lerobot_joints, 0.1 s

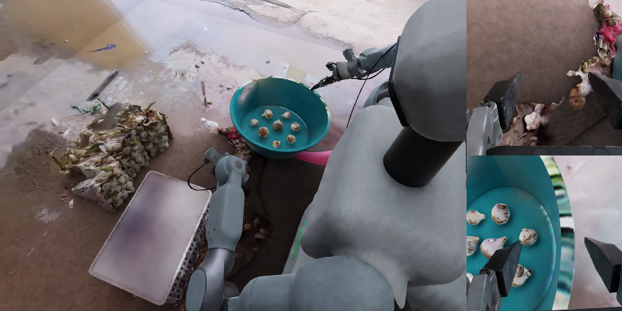R joints -119 13 31 46 104 -10 -46, 206 -796 213, 60 1 -80, -39 -87 -30, 65. L joints 23 -73 45 -91 -98 23 -52, 457 -154 213, 41 -42 -81, -29 -90 31, 65. Camera 168 295 1145, 23 -47 -85, -90 -44 0
{"right_j1.pos": -119.2, "right_j2.pos": 13.1, "right_j3.pos": 31.1, "right_j4.pos": 45.8, "right_j5.pos": 104.4, "right_j6.pos": -10.1, "right_j7.pos": -45.8, "right_grip.pos": 64, "left_j1.pos": 23.2, "left_j2.pos": -73.5, "left_j3.pos": 45.1, "left_j4.pos": -91.2, "left_j5.pos": -98.0, "left_j6.pos": 23.3, "left_j7.pos": -52.2, "left_grip.pos": 64}

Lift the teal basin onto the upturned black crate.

{"right_j1.pos": -113.1, "right_j2.pos": 14.5, "right_j3.pos": 27.6, "right_j4.pos": 43.0, "right_j5.pos": 101.7, "right_j6.pos": -10.6, "right_j7.pos": -46.8, "right_grip.pos": 65, "left_j1.pos": 22.2, "left_j2.pos": -73.7, "left_j3.pos": 47.1, "left_j4.pos": -90.4, "left_j5.pos": -97.5, "left_j6.pos": 22.3, "left_j7.pos": -51.0, "left_grip.pos": 65}
